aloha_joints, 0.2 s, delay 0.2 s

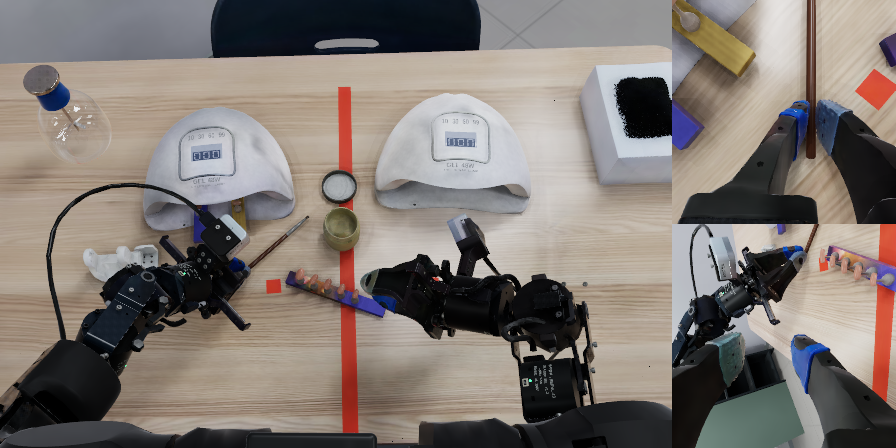R joints -8 9 4 90 75 2 -72, 242 -33 140, 31 85 -42, -13 -40 -91, 29. L joints -21 -32 45 53 -23 -28 8, 317 139 12, 44 -48 -76, -74 -68 0, 6. Camera -3 -4 867, 41 2 -91, -2 -100 -3
[-0.364, -0.561, 0.793, 0.927, -0.404, -0.483, 0.137, 0.06, -0.137, 0.166, 0.073, 1.572, 1.310, 0.041, -1.255, 0.31]

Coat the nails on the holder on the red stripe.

[-0.289, -0.645, 0.721, 1.167, -0.558, -0.450, 0.318, 0.00, -0.137, 0.166, 0.073, 1.572, 1.310, 0.041, -1.255, 0.30]
